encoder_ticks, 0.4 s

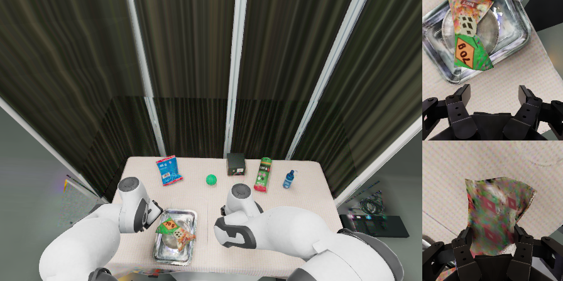R joints 11 -4 20 -155 4 154 24, 356 -44 119, 2 2 -100, -67 -74 -3, 56. L joints 1 -24 17 -168 11 144 82, 319 330 155, 0 -1 -100, -86 51 -1, 68. Camera -58 32 1149, 67 5 -74, 9 -100 2
2172,2004,2274,279,2090,3795,2325,56,2056,1773,2237,139,2173,3687,2983,68

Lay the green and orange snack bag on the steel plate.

2210,2078,2314,372,2021,3748,2422,56,2124,1713,2289,162,2220,3606,3070,68
